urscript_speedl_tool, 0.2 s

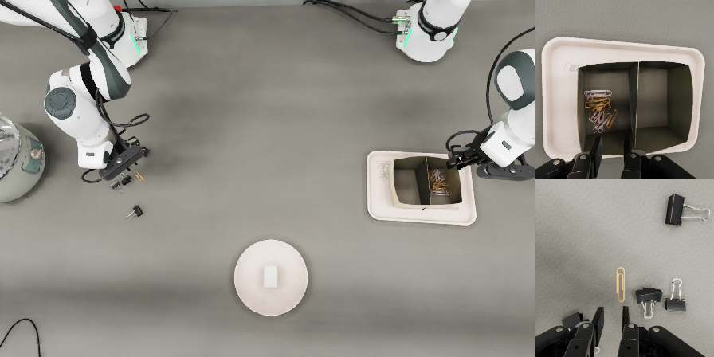R -465 986 406, 2 100 0, -75 1 -66, 23. L 458 894 351, -21 98 0, -98 -21 0, 27. Camera 1035, -4 94 34, 100 4 0

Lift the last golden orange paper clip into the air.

speedl(in_tool([0.014, 0.002, 0.045, 0.00, 0.00, 0.00]), a=5) # right
rq_move(190) # right
speedl(in_tool([-0.003, 0.000, 0.000, 0.00, 0.00, 0.00]), a=5) # left
rq_move(181) # left
